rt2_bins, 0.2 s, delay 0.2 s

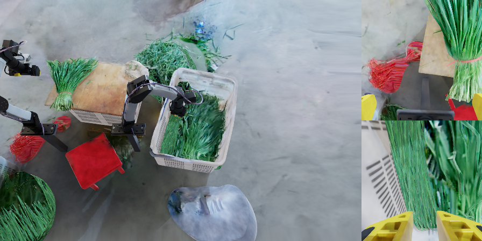R 89 -592 24, 0 2 -100, -37 -93 -2, 22. L 245 281 246, 23 4 -97, 2 -100 -3, 93. Camera -618 -603 1333, 46 0 -89, -1 -100 0

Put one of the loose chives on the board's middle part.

0 106 101 104 128 128 120 196 128 128 128 128 128 128 0
